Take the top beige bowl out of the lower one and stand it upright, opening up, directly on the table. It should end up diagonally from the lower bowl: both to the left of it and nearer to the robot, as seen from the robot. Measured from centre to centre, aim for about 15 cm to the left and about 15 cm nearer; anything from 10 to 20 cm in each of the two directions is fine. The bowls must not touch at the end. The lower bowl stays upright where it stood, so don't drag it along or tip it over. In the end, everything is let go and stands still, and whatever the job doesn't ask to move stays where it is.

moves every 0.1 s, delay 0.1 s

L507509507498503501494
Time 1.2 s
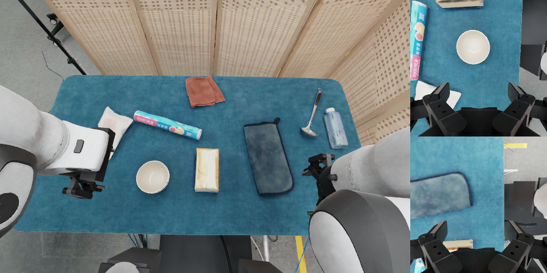C568 R563619260501600496491496400085e552532145 L439616275502600502493502400085e427533157

L514518514496506501494
L522528522494509502486
L526535528493511502490
L527536529492512503493
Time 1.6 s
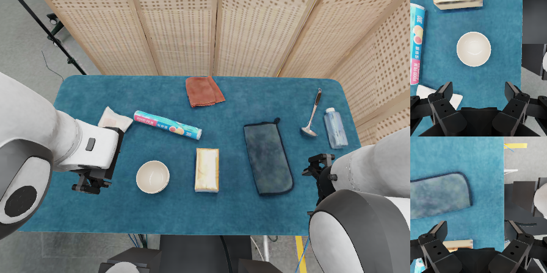C568 R563619260501600496491496400085e552532145 L443621279500600499487499401069e427530164

L526538530492512502491
L526539530491512502491
L523537529492512502494
L523539528492512503490
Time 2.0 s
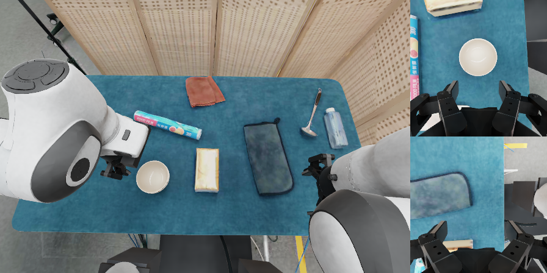C568 R563619260501600496491496400085e552532145 L450631285498600492476492403060e430526180

L522541527492513503490
L520541525492512503491
L517544523492513503490
L514545521493512503491
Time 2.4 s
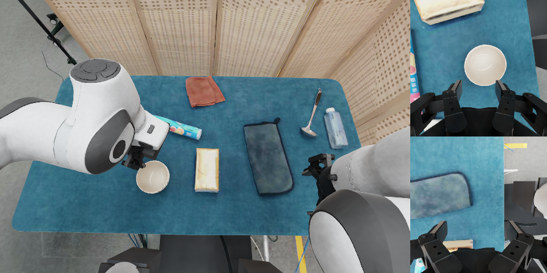C568 R563619260501600496491496400085e552532145 L457642291495599486466485407050e433525196

L512543518494512503491
L509534515495509503500
L506529511496508503491
L503525508497508502491
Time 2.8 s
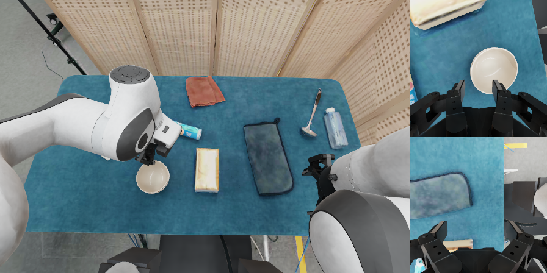C568 R563619260501600496491496400085e552532145 L460652294491598481459479411038e436526209

L501522506497507502494
L500520504498506502500
L500517504498506502500
L500515504498505501500
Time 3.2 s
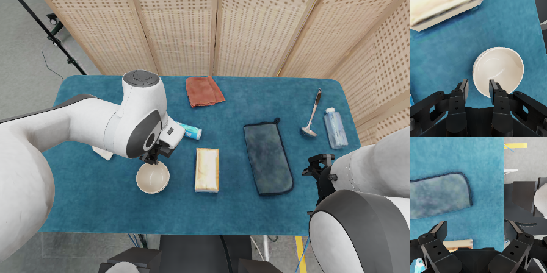C568 R563619260501600496491496400085e552532145 L460658294489597478456476414032e437527214

L500514503499505501500
L500514504499505501500
L500514503499505501500
L500512503499504501500
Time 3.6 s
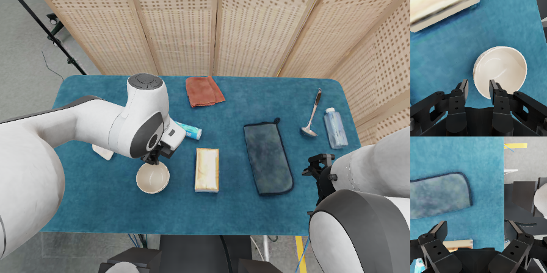C568 R563619260501600496491496400085e552532145 L460660294488597477454475415032e438528217

L501509503499503501500
L500506504500503501500
L500504504500503501500
L500504503500503501500
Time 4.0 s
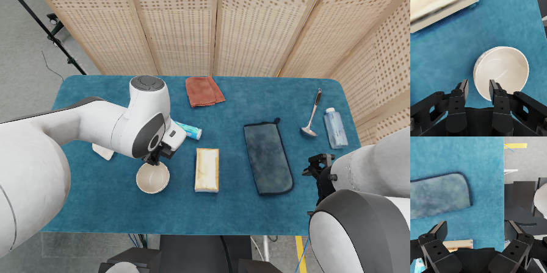C568 R563619260501600496491496400085e552532145 L460662294488597477453474416032e438529218

L500504503
L500504502
L500503502
L500502501
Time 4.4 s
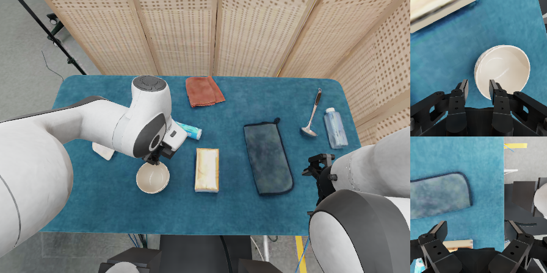C568 R563619260501600496491496400085e552532145 L460662295487596477451474417032e439529219

hold
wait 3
L499507498
L499513497
L499518496
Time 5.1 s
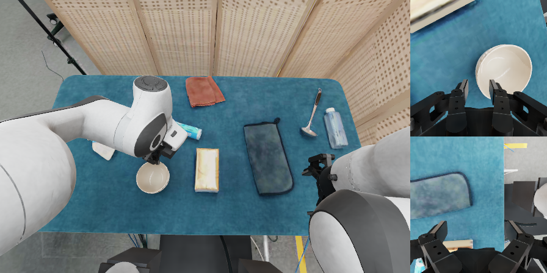C568 R563619260501600496491496400085e552532145 L460663296487597477451474417032e439530221

L498520494
L498518493
L497515493
L497513493
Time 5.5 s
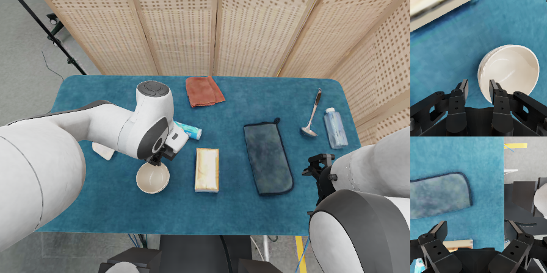C568 R563619260501600496491496400085e552532145 L460668295487596477450473417032e440531223

L497511493
L496511493
L496509494
L496506494
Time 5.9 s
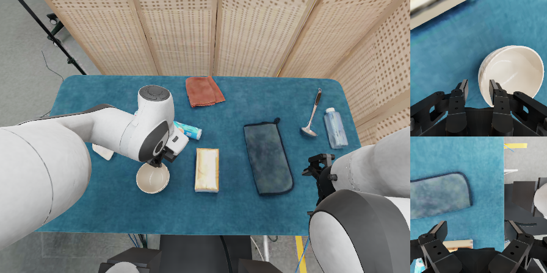C568 R563619260501600496491496400085e552532145 L460671294487596477450473418032e440531225

L496504495
L496502496
L496501496
L496501496
L497501496
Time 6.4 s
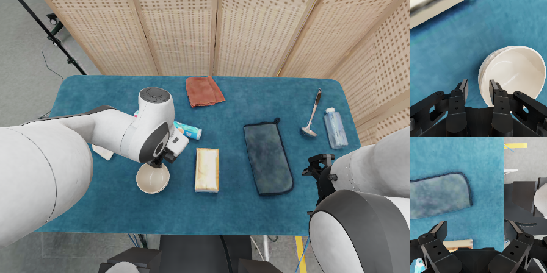C568 R563619260501600496491496400085e552532145 L460672294487596477450473418032e440532225

L497500497
L498499498
L499498499
L500497499
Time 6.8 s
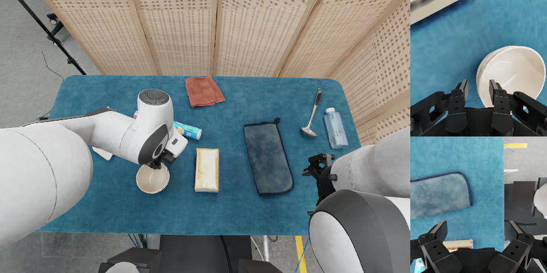C568 R563619260501600496491496400085e552532145 L459673293487596477451473417032e440532225

L500497499
L500498499
hold
hold
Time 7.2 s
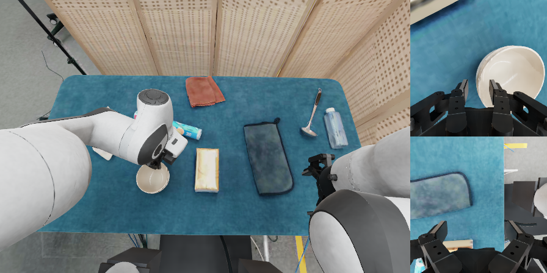C568 R563619260501600496491496400085e552532145 L459673293487596477451474417032e440531225

hold
L500500500499500500468
L500500500500500500468
L501500500500500500471
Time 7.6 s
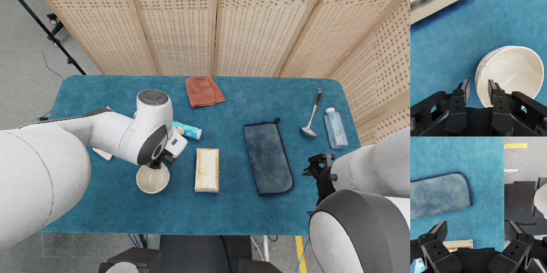C568 R563619260501600496491496400085e552532145 L459672293487596477451474417020e440531224

L501500500500500500480
L500500500500500500488
L500500500500500500495
L501500501500500500495
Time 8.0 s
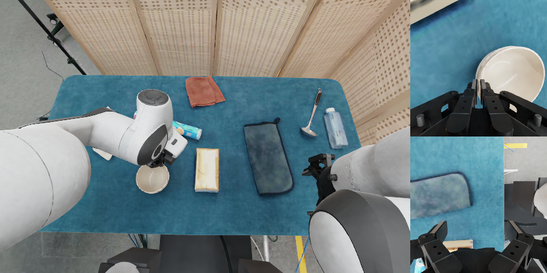C568 R563619260501600496491496400085e552532145 L459672293487596477451474417005e440531224

L501500501500500500495
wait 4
L501493501
L501486501
L500475500
L500466499
L500471498
L501479498
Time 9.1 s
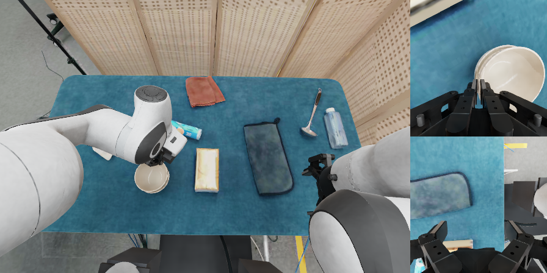C568 R563619260501600496491496400085e552532145 L459666294486597479452475416005e439530221

L502489497
L502496496497500500496
L502499497
L502500499
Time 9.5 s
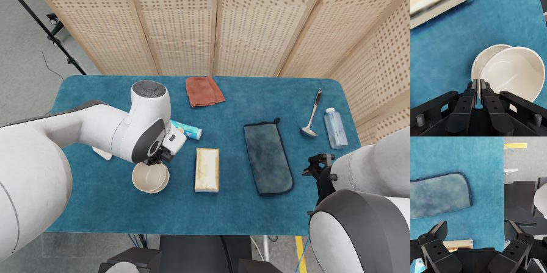C568 R563619260501600496491496400085e552532145 L459664293486596478452474417005e438529218

L503500501
L503500502
L502501502
L501502502
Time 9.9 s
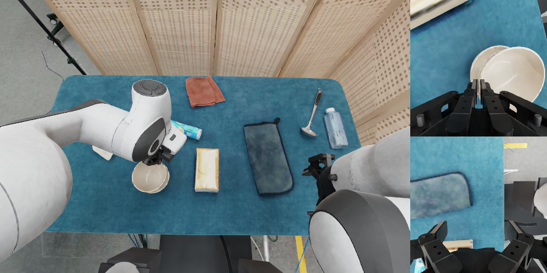C568 R563619260501600496491496400085e552532145 L459663293486596477452473416005e439529218

L501502501
L500502501
hold
hold
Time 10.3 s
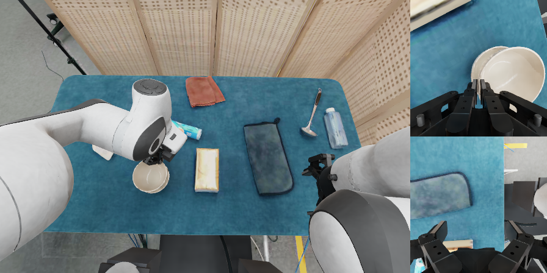C568 R563619260501600496491496400085e552532145 L460663293486596477452473417005e439529219

hold
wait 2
L496487497
L492474493
L482468485502500500496
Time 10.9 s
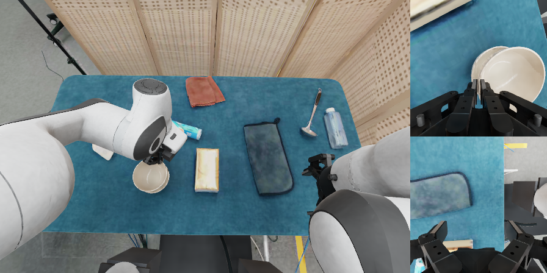C568 R563619260501600496491496400085e552532145 L459662293486596476451472417005e438528217

L473466477
L467470469503500500496
L461479461503500501496
L459487457503500501496
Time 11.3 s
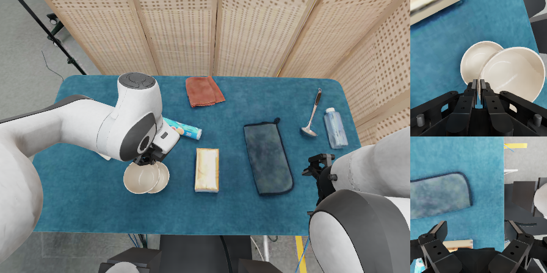C568 R563619260501600496491496400085e552532145 L453654289486596476452473417005e435526208

L458493457504500501496
L457499457504501502496
L456503458505501502496
L457506461505501502496
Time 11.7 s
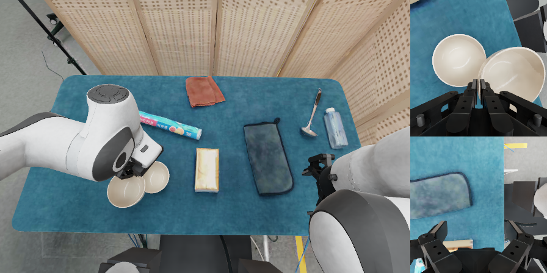C568 R563619260501600496491496400085e552532145 L442653278487596475453472417005e432524197

L458511463506502502496
L459515464506502502496
L461518466507502502496
L466526469506502502496
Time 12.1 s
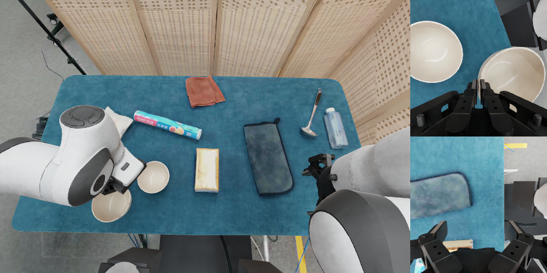C568 R563619260501600496491496400085e552532145 L431656268486596476453473416005e430524189

L471531473506502502496
L476532477506502502496
L481528482505502502496
L487525488504502502496
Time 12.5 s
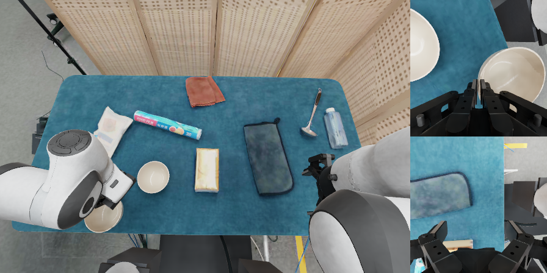C568 R563619260501600496491496400085e552532145 L425664262486597479453475416005e429525187

L491523494504501502496
L494522497503501502496
L495520498503501502496
L496518498503500502496
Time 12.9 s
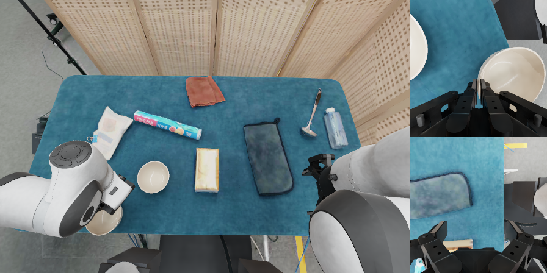C568 R563619260501600496491496400085e552532145 L423669260485597480452476416005e430524190

L496516497503500502496
L496515497503500502496
L496515497503500502496
L497513497503500501496
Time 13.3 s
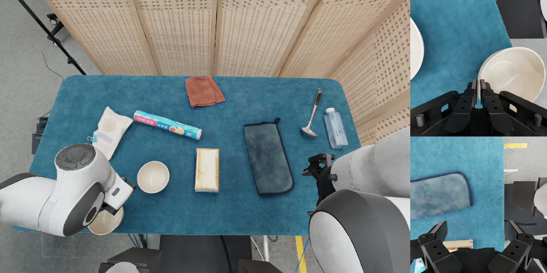C568 R563619260501600496491496400085e552532145 L422673260485597481452475416005e430524194

L497510497503500501496
L498507497503500501496
L498505498503500501496
L498504498503500502496
